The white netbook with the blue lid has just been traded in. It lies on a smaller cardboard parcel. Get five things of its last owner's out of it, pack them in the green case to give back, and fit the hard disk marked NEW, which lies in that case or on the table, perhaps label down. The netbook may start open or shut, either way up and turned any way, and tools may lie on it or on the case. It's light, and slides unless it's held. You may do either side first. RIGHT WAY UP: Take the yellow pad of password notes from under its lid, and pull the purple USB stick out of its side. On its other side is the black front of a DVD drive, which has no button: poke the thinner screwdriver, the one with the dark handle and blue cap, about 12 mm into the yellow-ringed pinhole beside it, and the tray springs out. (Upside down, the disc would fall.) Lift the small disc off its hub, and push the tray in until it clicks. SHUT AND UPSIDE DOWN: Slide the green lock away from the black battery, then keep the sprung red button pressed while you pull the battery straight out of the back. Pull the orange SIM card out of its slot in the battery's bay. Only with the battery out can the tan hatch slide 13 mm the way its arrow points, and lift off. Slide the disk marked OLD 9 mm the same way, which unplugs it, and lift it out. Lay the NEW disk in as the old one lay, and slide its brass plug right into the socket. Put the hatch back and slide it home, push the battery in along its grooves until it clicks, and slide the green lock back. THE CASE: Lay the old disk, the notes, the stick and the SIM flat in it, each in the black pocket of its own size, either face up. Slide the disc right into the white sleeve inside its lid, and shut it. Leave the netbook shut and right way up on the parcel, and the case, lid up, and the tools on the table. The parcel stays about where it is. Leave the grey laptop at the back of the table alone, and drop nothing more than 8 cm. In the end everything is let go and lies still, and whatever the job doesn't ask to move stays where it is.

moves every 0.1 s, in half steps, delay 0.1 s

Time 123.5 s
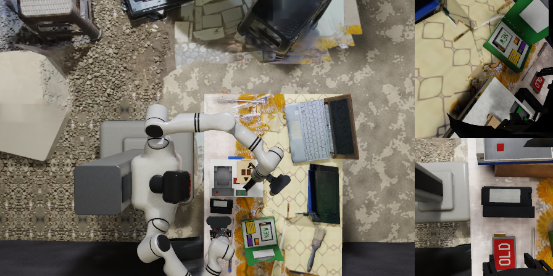C592 R510992134499600498600501500057e487914090 L536973184480587455430455445000e511903254

R563472512505494497500
R571478512505494497500
R580476510505494497500
R580484510503492497500
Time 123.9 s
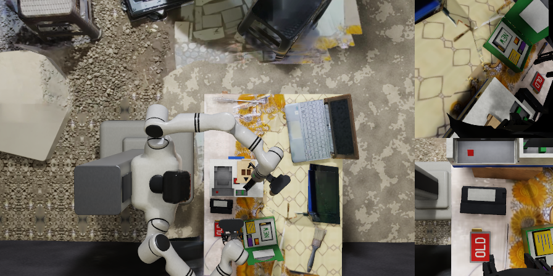C592 R522987133499600499600502504057e492912094 L536973184480587455430455445000e511903254

R582490510503492497500
R580494510505492497500
R582500510505494495500
R581508512503494495500
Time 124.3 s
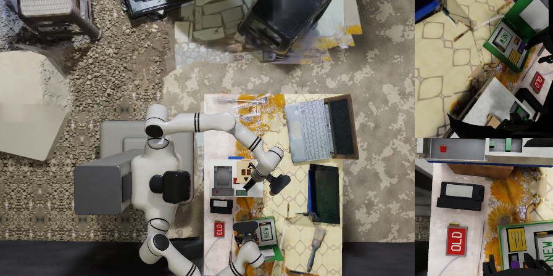C592 R535986131498600499600502508057e497910099 L536973184480587455430455445000e511903254

R575510513503492497500
R552506516503494497500
R546506515503496495500
R546506513503494497500
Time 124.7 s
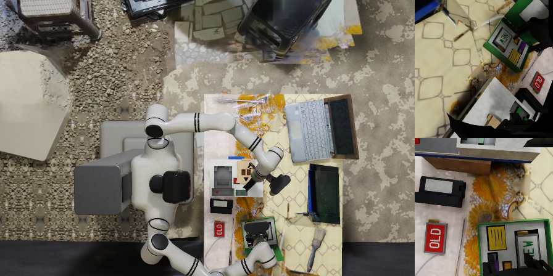C592 R548988131498600499599502511057e503910108 L536973184480587455430455445000e511903254

R544506512503496497500
R539504517503496495500
R534504514501496494500
R530502513
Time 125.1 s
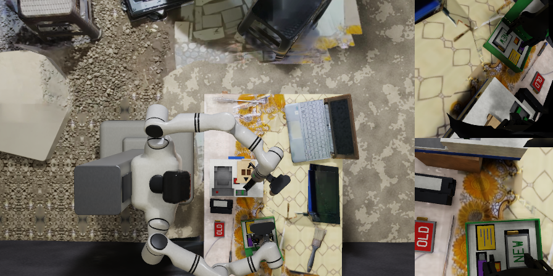C592 R553989130498600499599502512057e505910113 L536973184480587455430455445000e511903254

R528500513
R526500510
R528502513503496497500
R526502512503496497500
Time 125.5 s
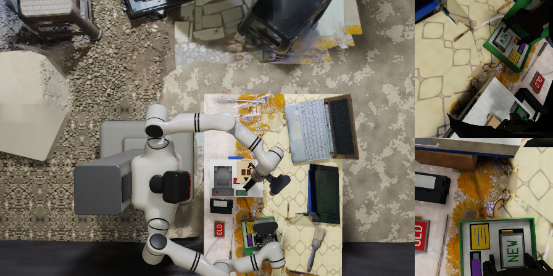C592 R556990130498600499599502513057e507910117 L536973184480587455430455445000e511903254

R522498513
R516498512
R514498511
R512498511
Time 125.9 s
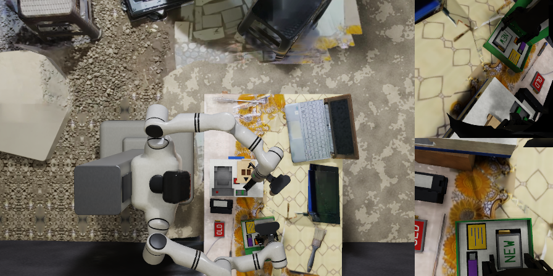C592 R558991130498600499599502513057e508910119 L536973184480587455430455445000e511903254

R512498511
R512498509
R512498509
R512498509
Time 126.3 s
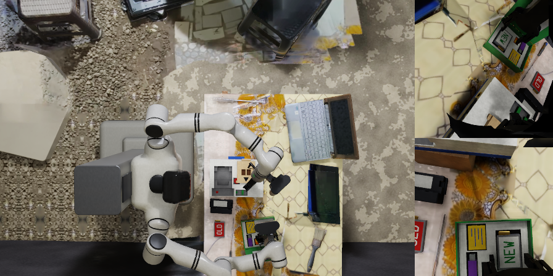C592 R558991131498600499599502514057e508910119 L536973184480587455430455445000e511903254

R512498509
R512498509
R512498509
R508498508
R505498505
R503500503
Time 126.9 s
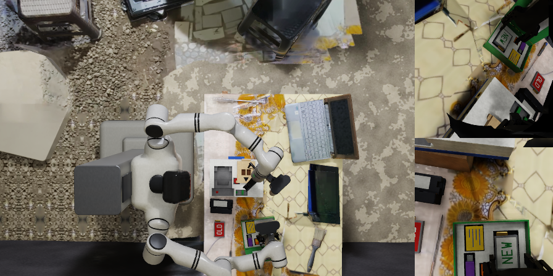C592 R559991131500600500599500514057e508910119 L536973184480587455430455445000e511903254

R503500503
R503498503
R503498503
R503498503
R503500503
R503500505
R503500505
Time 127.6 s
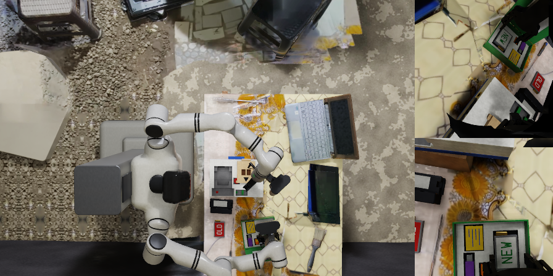C592 R559991131500600500599500514057e508910120 L536973184480587455430455445000e511903254

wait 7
R500522500
R500546500
R497542497
R495526497
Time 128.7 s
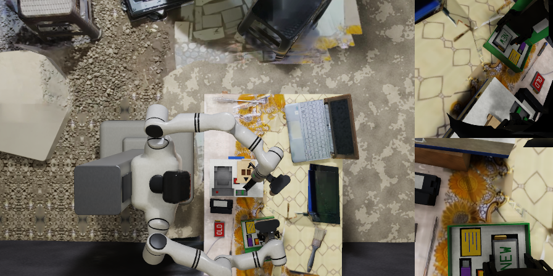C592 R560995132501600500599499515057e508912120 L536973184480587455430455445000e511903254

R497510497500500500477
R497506495500500502477
R499502494500500502485
R498502498498500500487
